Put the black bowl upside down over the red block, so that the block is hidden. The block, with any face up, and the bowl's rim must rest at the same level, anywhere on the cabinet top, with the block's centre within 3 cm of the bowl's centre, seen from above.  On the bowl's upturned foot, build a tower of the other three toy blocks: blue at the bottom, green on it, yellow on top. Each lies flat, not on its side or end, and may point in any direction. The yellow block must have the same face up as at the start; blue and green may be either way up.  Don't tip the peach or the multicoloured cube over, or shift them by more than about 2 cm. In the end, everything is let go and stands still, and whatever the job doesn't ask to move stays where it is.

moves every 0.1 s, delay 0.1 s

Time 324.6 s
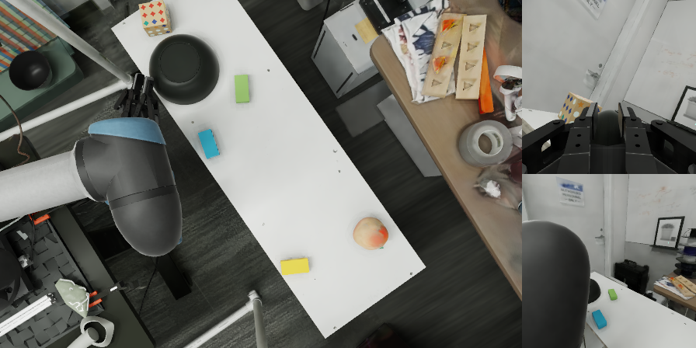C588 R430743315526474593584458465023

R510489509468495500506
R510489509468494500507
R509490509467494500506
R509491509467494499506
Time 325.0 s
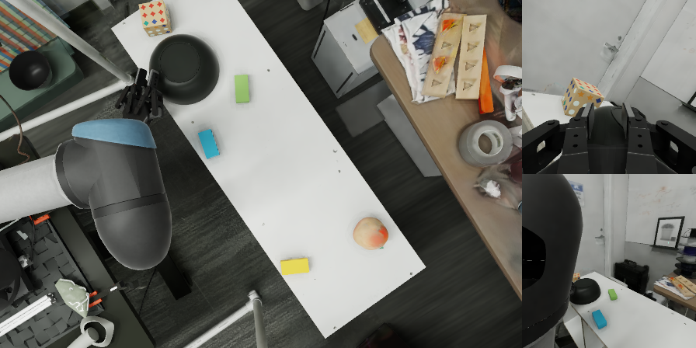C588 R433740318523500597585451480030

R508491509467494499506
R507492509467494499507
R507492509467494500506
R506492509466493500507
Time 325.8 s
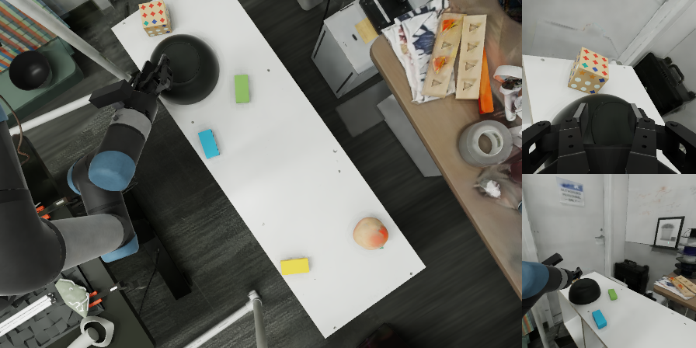C588 R439735323515555583585450518043

R508489508466494500506
R509488508466494499507
R510487508466494499506
R510486508467494499507
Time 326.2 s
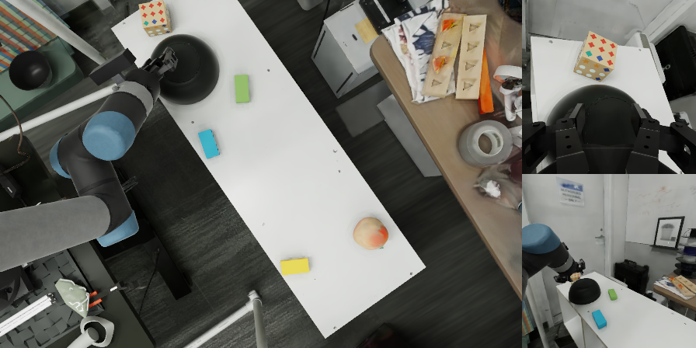C588 R441733324512573567584457533048

R510486508467494499507
R509487507472495499500
R507489506477496499500
R505492504485497500500
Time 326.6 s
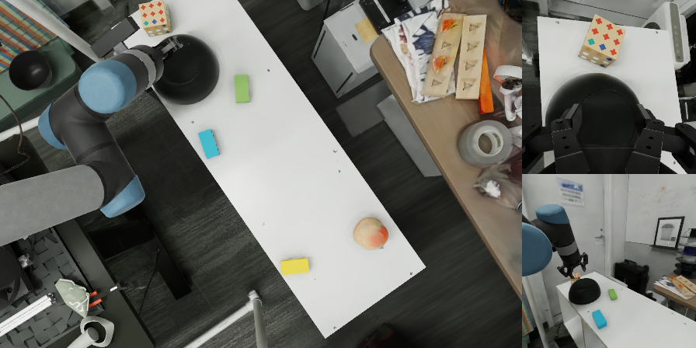C588 R444730326509590543582468548055

R503494503491498500500
R501496502495499500500
R501498502
R500499502
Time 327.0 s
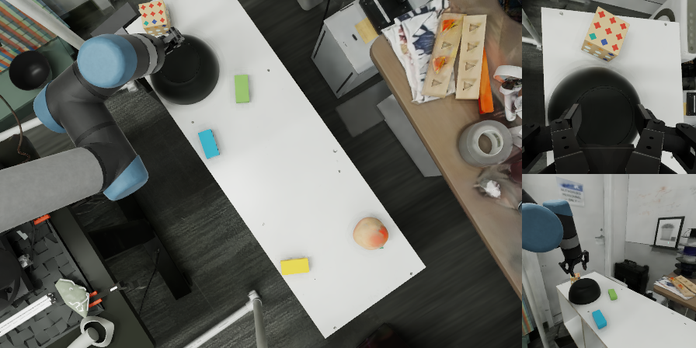C588 R445729326509593537581472551055

hold
hold
hold
hold
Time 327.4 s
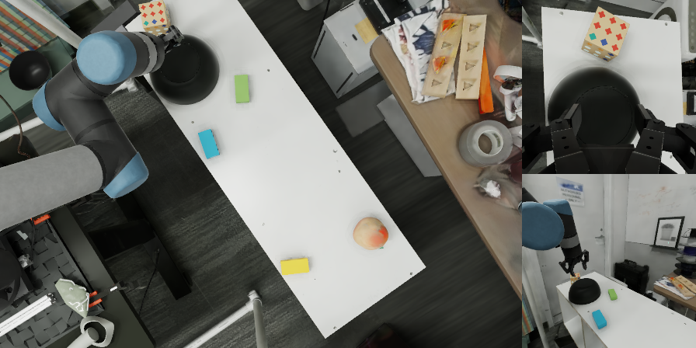C588 R445729327509593536581472552055

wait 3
R519514472494505502500
R552539407480516507500
R551539409480516506500
R566555354469523512500
R548542381475518510500
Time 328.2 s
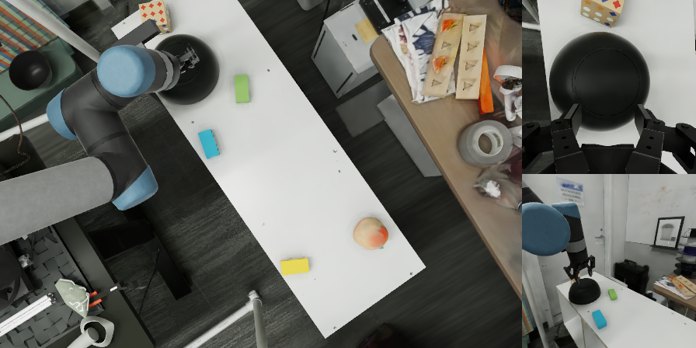C588 R455736310508597522587482545055

R534531409481513508500
R526527413482512508500
R516518439488508506500
R511513456491506504500
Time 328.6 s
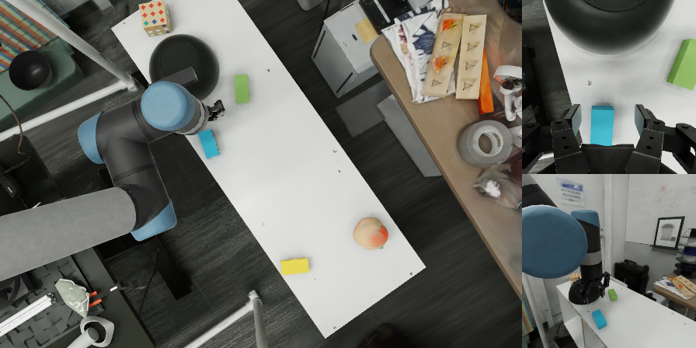C588 R463743288503600506593495537055

R506508473495503503500
R503504486497502502500
R501502493
R501501496
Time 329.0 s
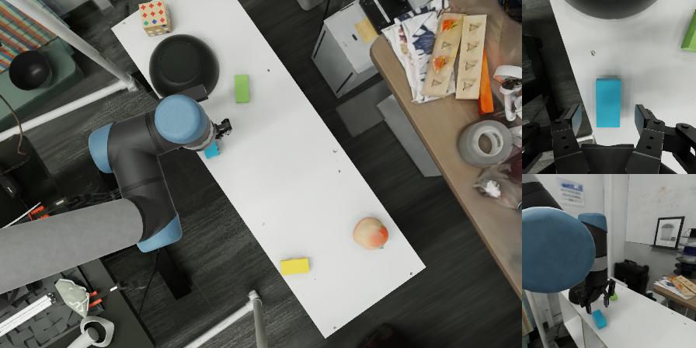C588 R465746280500600500594500534055

R500501498
hold
hold
hold
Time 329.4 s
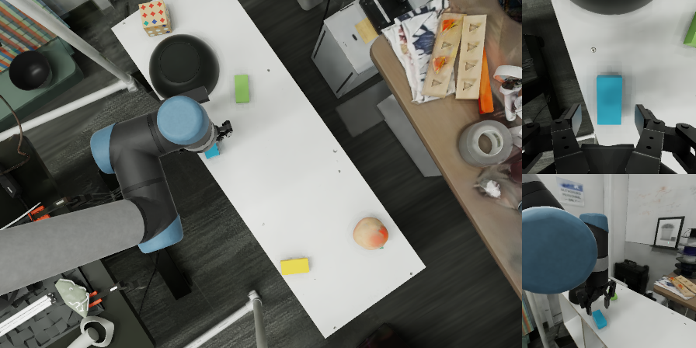C588 R465746279499600500594501533055

hold
R500506501
R500512501
R501517501
R500521501
R500524501
R499525500
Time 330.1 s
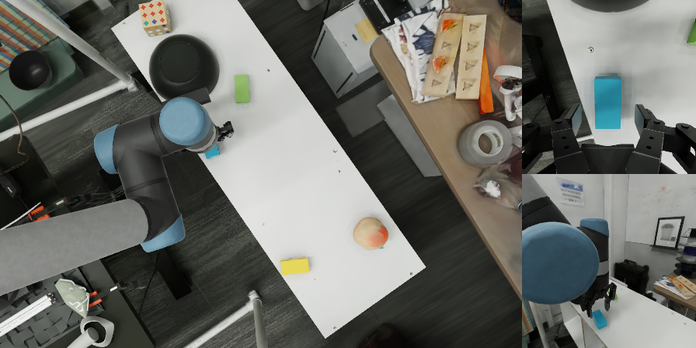C588 R465749279500600500594500533055

R499524500
R499521500
R498515500
R498510500
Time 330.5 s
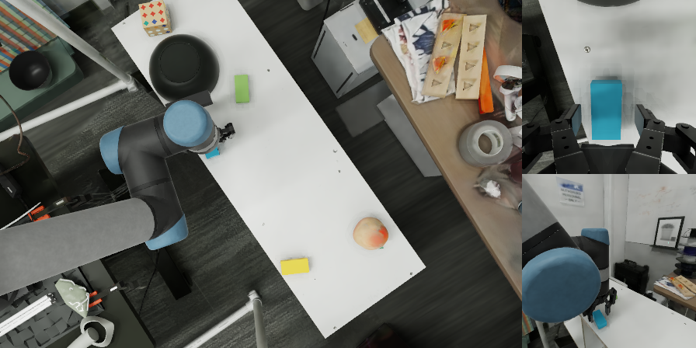C588 R465755279500600500594500533055

R498505500
R498502500
R498500500500500500460
R498499500500500500460
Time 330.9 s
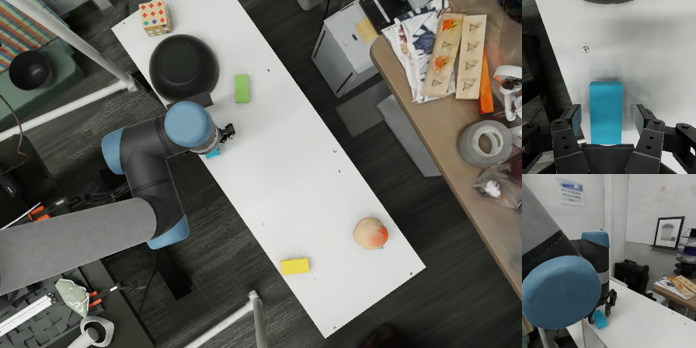C588 R465756279500600500594500533055

R499497500500500500460
R499496500
R499494500500500500460
R500492500501500500470
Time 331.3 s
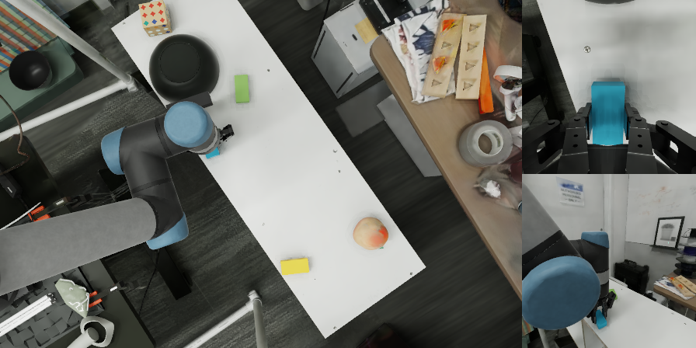C588 R465756279499600500594501533029

R500487501501500500471
R500482501501500500471
R500478500
R500475500
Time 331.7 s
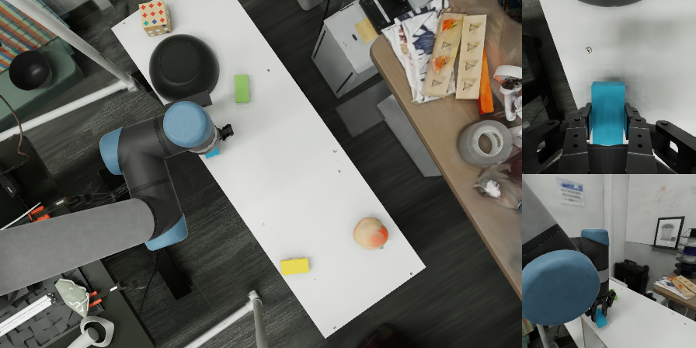C588 R465754279499600500594501533029

R500473500
R501474500
R501479500
R502485501
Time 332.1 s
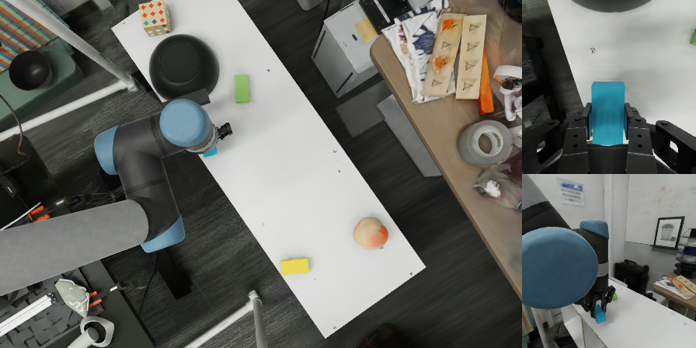C588 R464749279499600500594501533029

R502490501
R502493501
R502494501
R502495501
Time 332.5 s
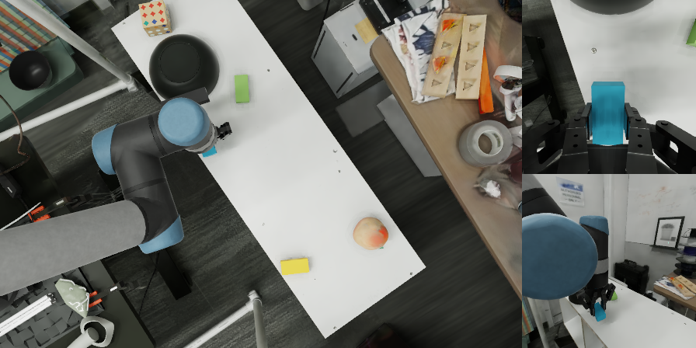C588 R464747279499600500594501533029

R502496501
R502497501
R501498500
hold
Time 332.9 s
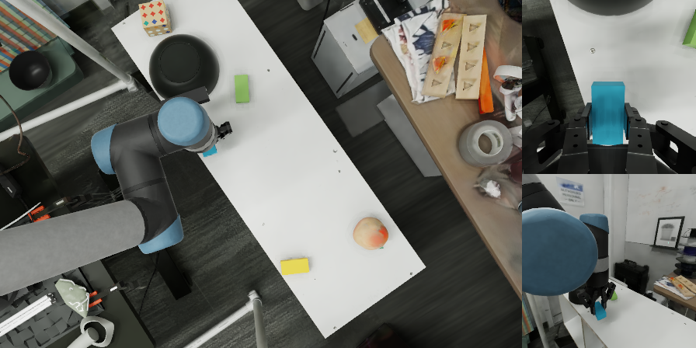C588 R465746279499600501594500533029

hold
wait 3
R498497513499498500490
R491486547499491500490
R478470591499483500490
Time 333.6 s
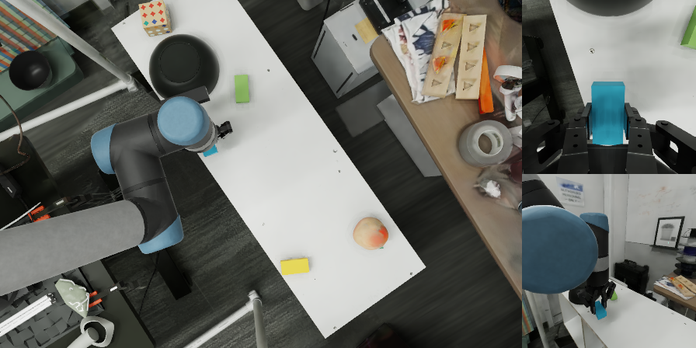C588 R465745280500600501594500534029

R460455629500476500490
R462461612500479500490
R451458616500478500490
R453465595500482500490
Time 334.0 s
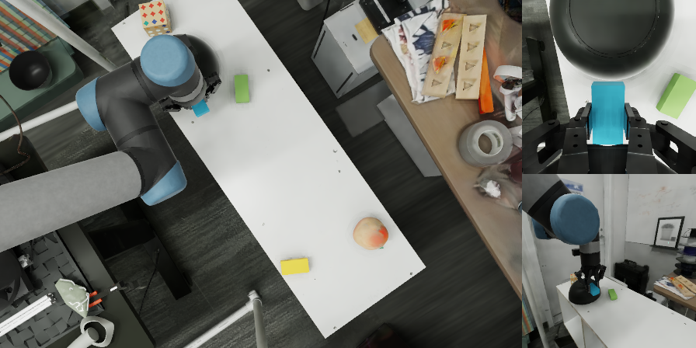C588 R459737304500600500588500548029

R463475569500487500490
R474484544500492500490
R485492524500495500490
R492497512
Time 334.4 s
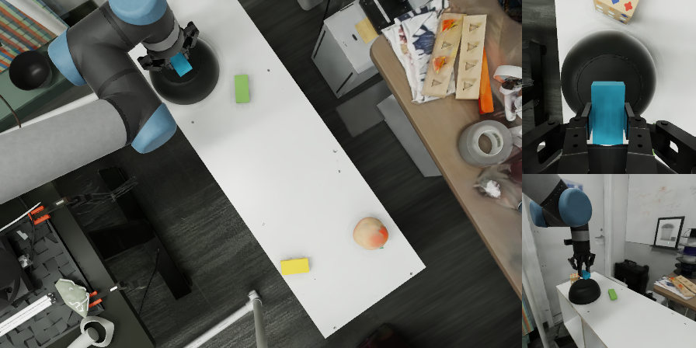C588 R450729323500600501581500559029

R495500506
R497501503
R498502502
R499502501
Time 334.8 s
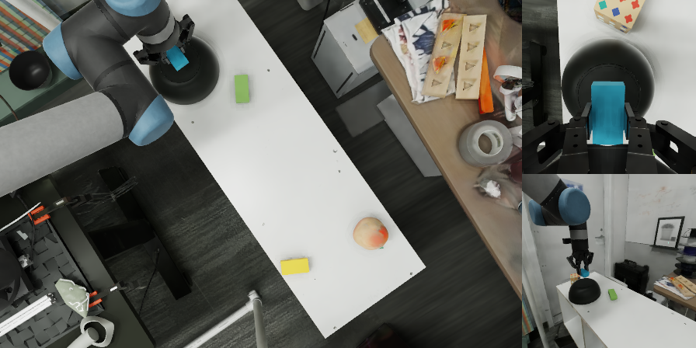C588 R449729324500600501580500560029

hold
hold
hold
hold
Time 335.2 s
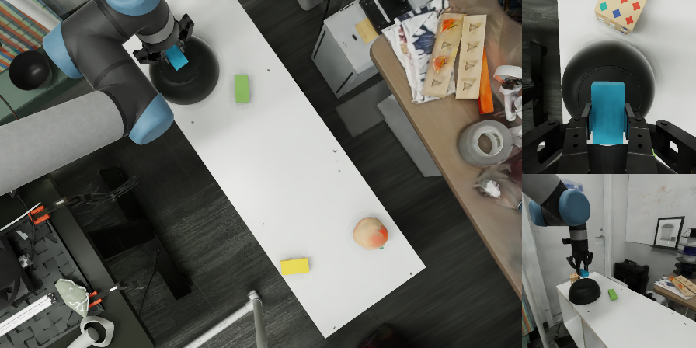C588 R449729325500600500580500560029

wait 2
R501505499
R501511499
R501517499
R500522499
R499524499
R499521499
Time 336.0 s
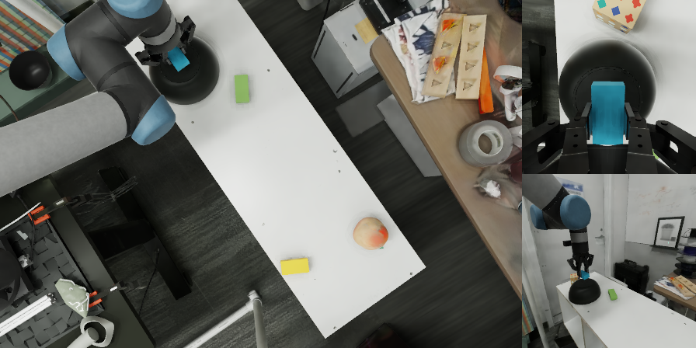C588 R449732325500600501580499560029

R499518499
R499515499
R499512499
R499510498
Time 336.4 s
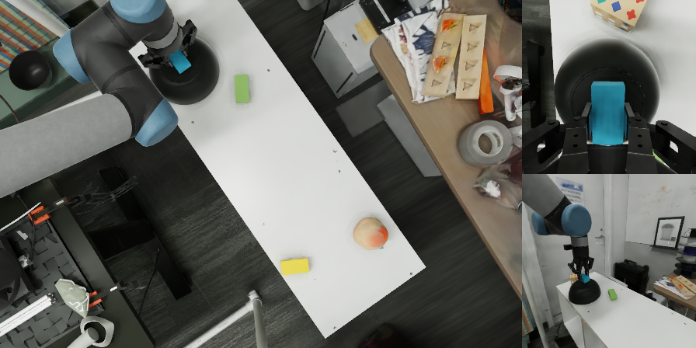C588 R449737325500600501580499560029

R499508498
R499506498
R499505498499500501524
R499504499499500501524
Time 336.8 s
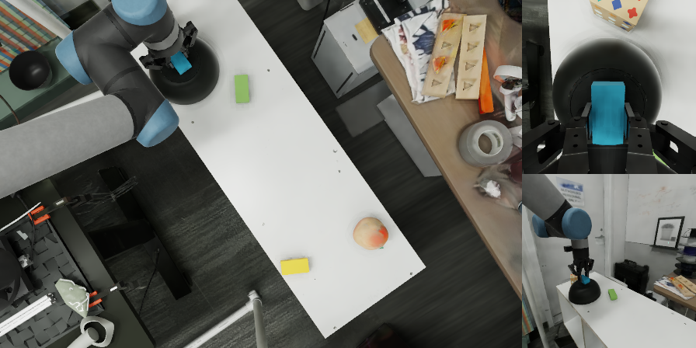C588 R449738325500600501580499560029

R499497499499500500527
R500490499500500500527
R500483500500500500522
R500477500500500500507
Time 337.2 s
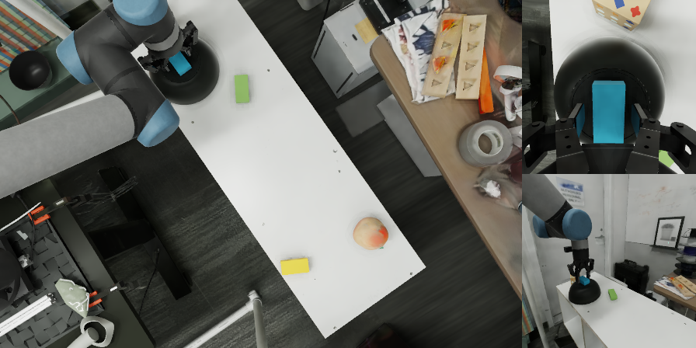C588 R449738324499600500580501560056

R501474501
R501472501
R501471501
R501470501
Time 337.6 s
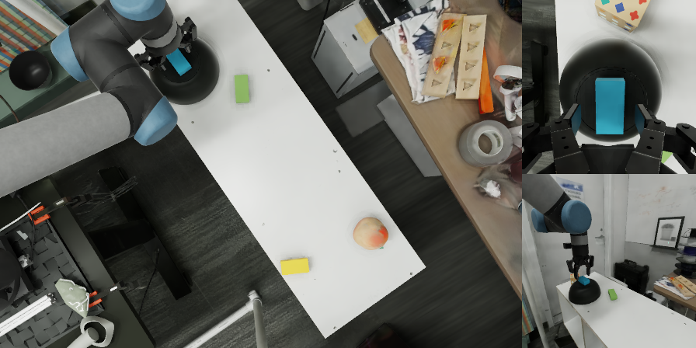C588 R448734324499600499580501560056

R501470501
R501470501
R502476501
R502482501
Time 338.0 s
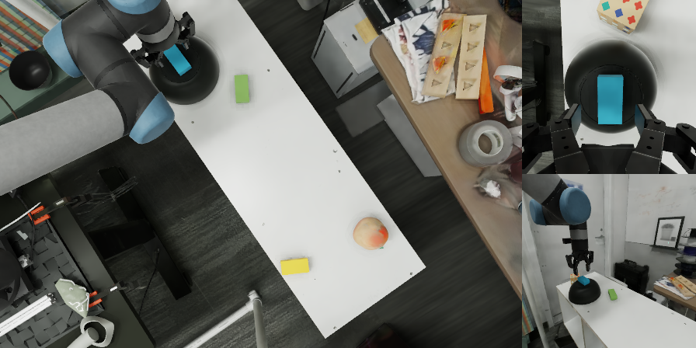C588 R448728324499600499580501560056

R502488501
R501491501
R501493501
R501495501
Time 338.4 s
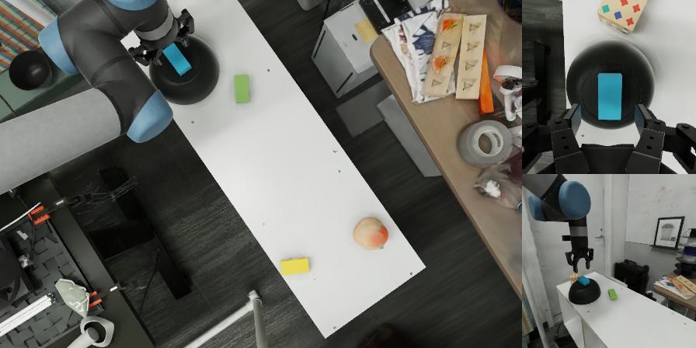C588 R449725324499600499580501560056

R501497501
hold
hold
hold
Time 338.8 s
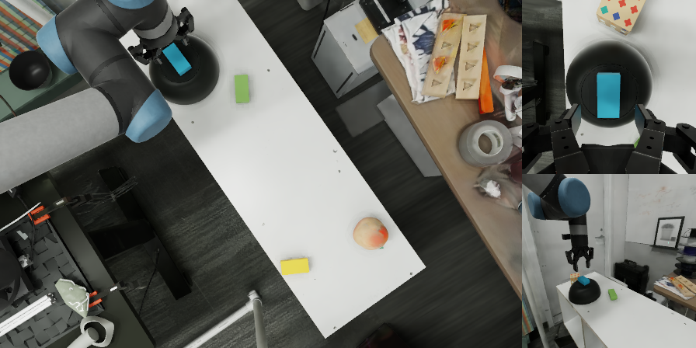C588 R449724325500600500580500560056

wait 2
R508505498500504500500
R529514494500514500500
R557528486500527500500
R584543477500539500500
R601554468500548500500
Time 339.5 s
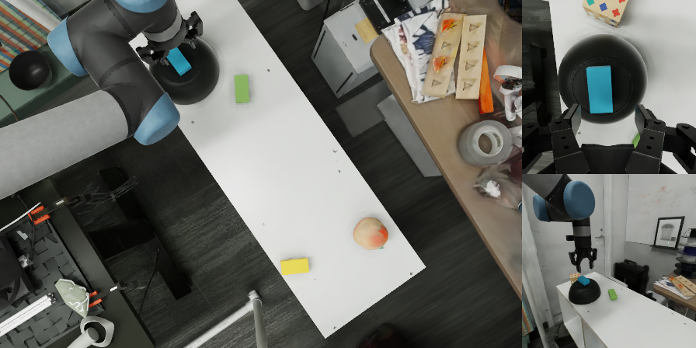C588 R455727323500600500586500552056

R602557463500549500500
R585550465500541500500
R559537474500529500500
R535524483500517500500
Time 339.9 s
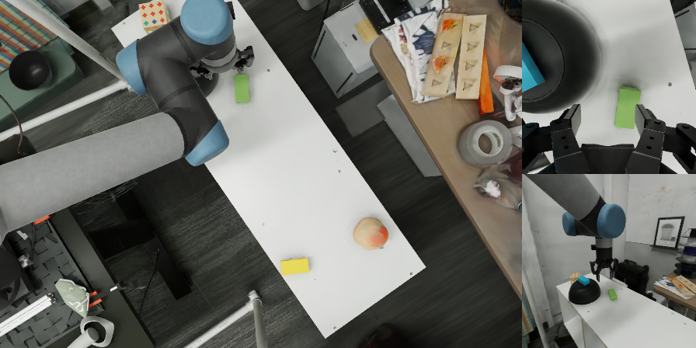C588 R478738316500600500599500516056

R518514490500509501500
R508508494500504501500
R503505497
R501504498
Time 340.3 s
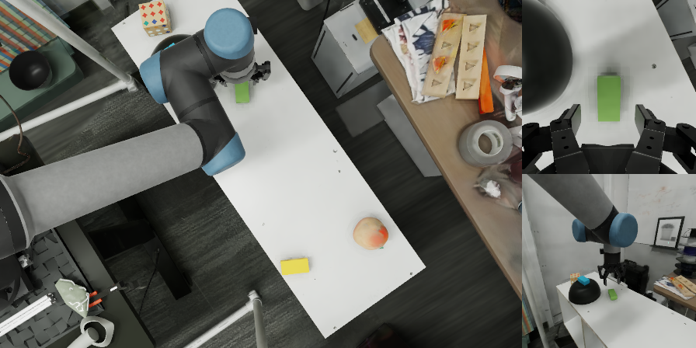C588 R484742313500600501600500506056

R500504499
R499503499
hold
hold
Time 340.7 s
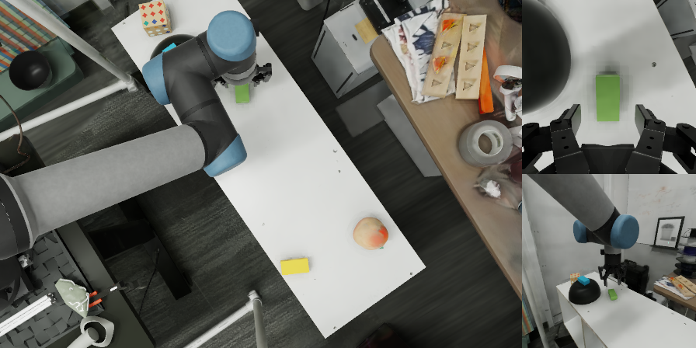C588 R485743312500600500600500505056

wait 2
R499505500
R499511500
R500517500
R500520500
R500523500
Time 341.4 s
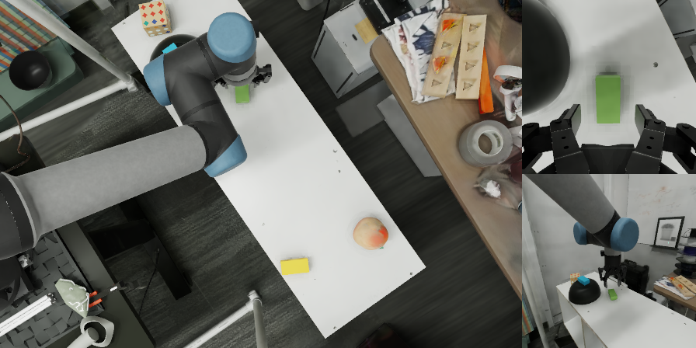C588 R485746312499600500600500505056

R500524500
R500524500500499500500
R500523500
R499519500
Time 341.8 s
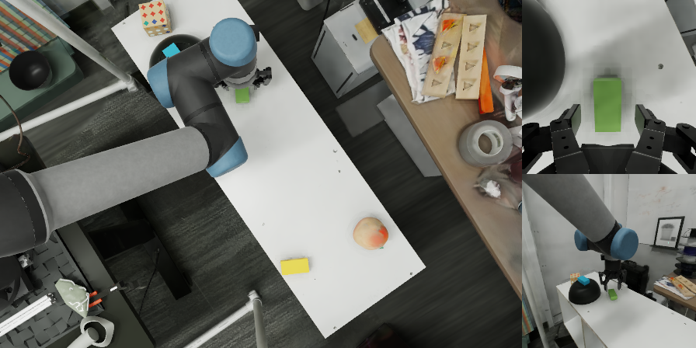C588 R485751312499600500600500505056

R499517500
R499516499
R499513499500499500500
R500510500
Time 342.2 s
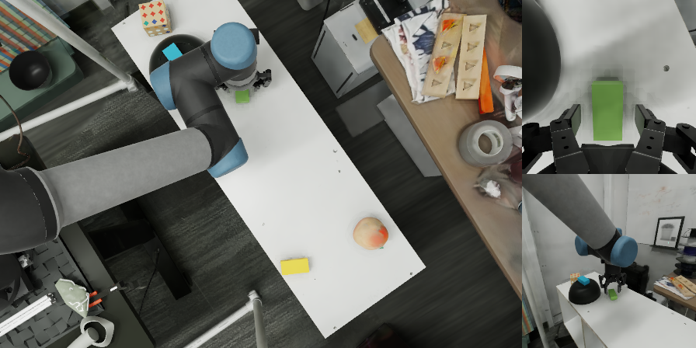C588 R485755312499600500600501506056

R500507500
R500503500
hold
R500499500500499499460
